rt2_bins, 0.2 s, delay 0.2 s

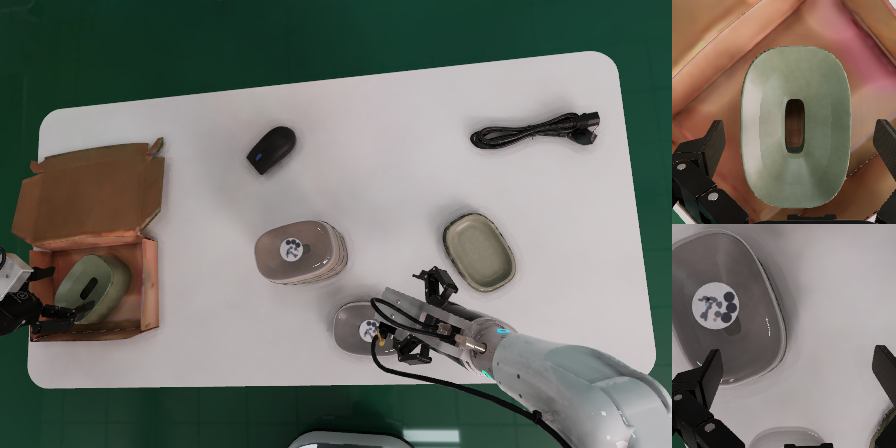R 426 -188 73, 16 42 -89, 93 -36 0, 103. L 451 425 86, 31 -21 -93, -57 -82 0, 103. Camera 456 -200 894, 13 16 -98, 2 -99 -16

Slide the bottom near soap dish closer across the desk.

0 121 140 122 128 128 142 0 128 128 128 128 128 128 0
